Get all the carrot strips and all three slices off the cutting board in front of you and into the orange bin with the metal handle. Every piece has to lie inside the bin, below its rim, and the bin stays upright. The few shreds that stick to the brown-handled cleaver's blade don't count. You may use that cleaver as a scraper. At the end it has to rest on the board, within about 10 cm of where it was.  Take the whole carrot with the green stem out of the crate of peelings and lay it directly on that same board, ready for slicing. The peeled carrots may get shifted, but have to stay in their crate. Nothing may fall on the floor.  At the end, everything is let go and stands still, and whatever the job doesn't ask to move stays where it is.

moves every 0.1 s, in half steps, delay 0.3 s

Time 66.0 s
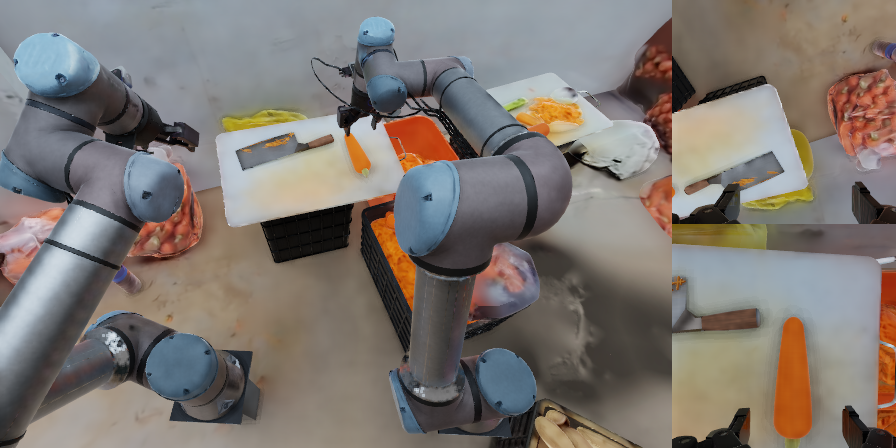C557 R516681451496599512595500533075 L415633387500588547400498504088

hold
hold
hold
hold
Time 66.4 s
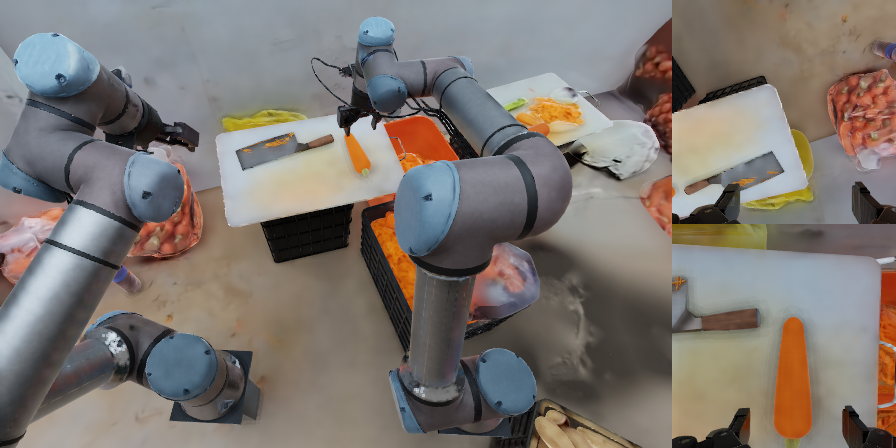C557 R516681451496599512595500533075 L415633387500588547400498504088

hold
hold
hold
hold
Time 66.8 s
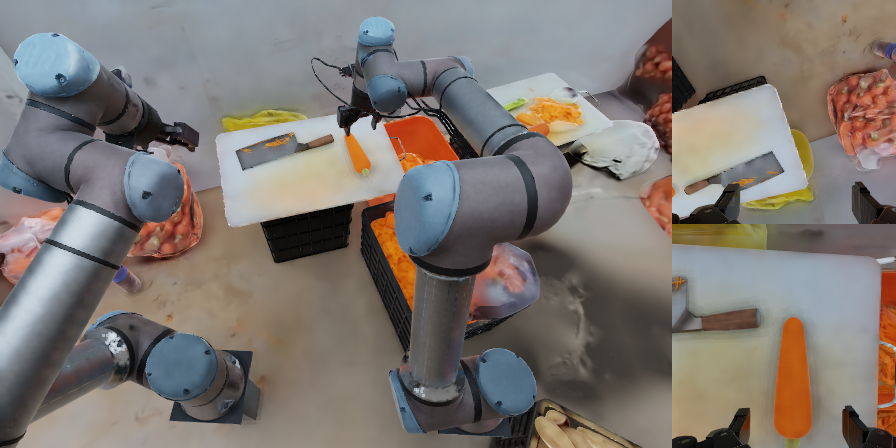C557 R516681451496599512595500533075 L415633387500588547400498504088

hold
hold
hold
hold
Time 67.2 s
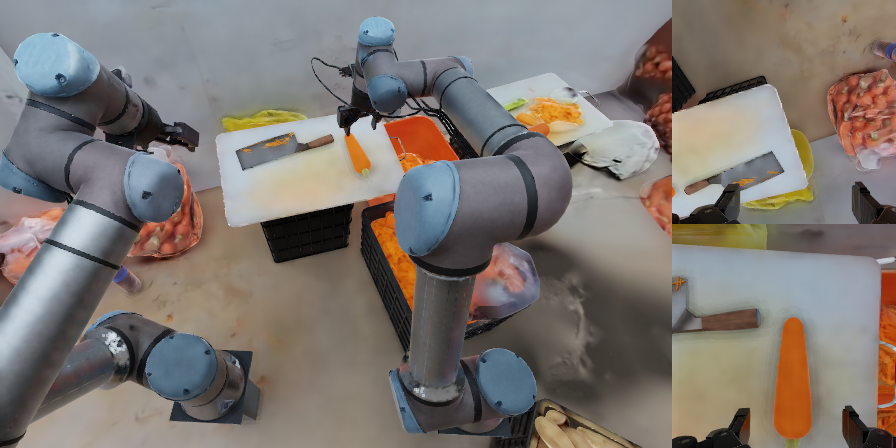C557 R516681451496599512595500533075 L415633387500588547400498504088

done
